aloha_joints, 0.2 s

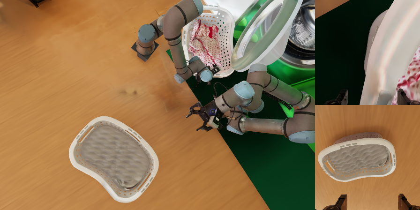R joints 199 -114 97 -102 -56 -44, -393 -133 720, -67 20 -72, -30 -95 0, 77. L joints -16 -68 121 -144 -60 -54, 117 -131 208, 48 -16 -86, 71 65 28, 76. Camera -602 61 1700, 18 0 -98, 58 -81 10
[-0.285, -1.185, 2.118, -2.515, -1.046, -0.950, 0.86, 3.466, -1.986, 1.689, -1.775, -0.975, -0.776, 0.88]

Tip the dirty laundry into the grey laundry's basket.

[-0.275, -1.165, 2.121, -2.541, -1.044, -0.939, 0.86, 3.466, -1.986, 1.689, -1.775, -0.975, -0.776, 0.87]
